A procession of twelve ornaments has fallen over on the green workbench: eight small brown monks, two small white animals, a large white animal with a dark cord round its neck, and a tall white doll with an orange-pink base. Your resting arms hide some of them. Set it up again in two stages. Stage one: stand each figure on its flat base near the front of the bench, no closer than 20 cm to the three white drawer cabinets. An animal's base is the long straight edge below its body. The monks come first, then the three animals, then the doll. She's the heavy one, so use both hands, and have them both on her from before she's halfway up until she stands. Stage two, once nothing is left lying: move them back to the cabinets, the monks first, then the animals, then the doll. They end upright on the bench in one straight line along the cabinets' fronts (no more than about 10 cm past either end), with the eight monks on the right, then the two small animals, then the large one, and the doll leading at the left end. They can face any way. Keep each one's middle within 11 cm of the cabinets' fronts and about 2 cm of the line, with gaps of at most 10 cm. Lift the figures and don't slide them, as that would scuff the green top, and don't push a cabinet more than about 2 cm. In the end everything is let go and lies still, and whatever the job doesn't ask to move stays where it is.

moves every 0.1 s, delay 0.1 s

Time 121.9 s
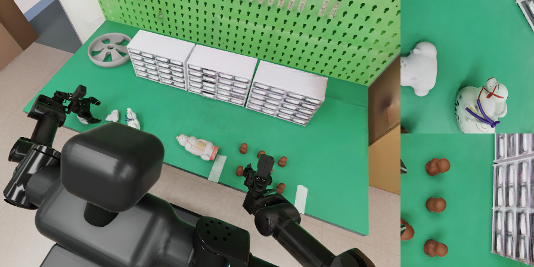C560 R559725337527564571594500465055e575643232 L374748422571568518523501403106e356685333

L504502501
L502500501
hold
L501501499
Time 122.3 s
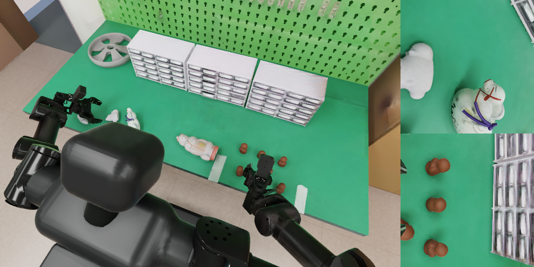C560 R559725337527564571594500465055e575643232 L375749422572567518524500403106e358685335

L502500499
L502500499
hold
hold
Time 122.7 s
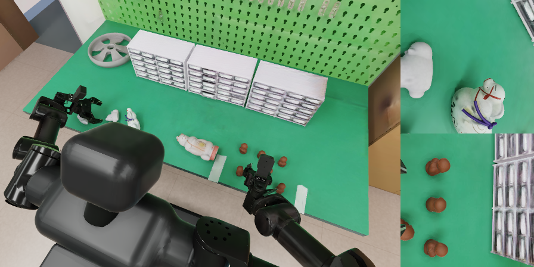C560 R559725337527564571594500465055e575643232 L375749422572567517523500403106e358685336

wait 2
L505504500500501500500
L510508501500503500500
L516513503500504500500
L520515505500503500500
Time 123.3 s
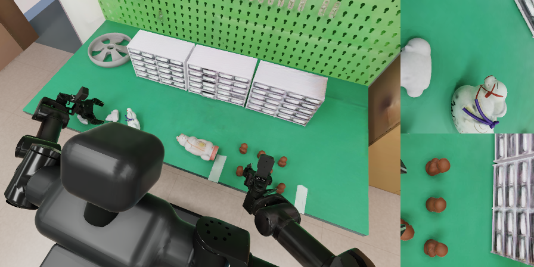C560 R559725337527564571594500465055e575643232 L378752422572567515520500402106e361685339

L520514505
L518513505e520490523
L513510504e517489522
L512505506e513489517
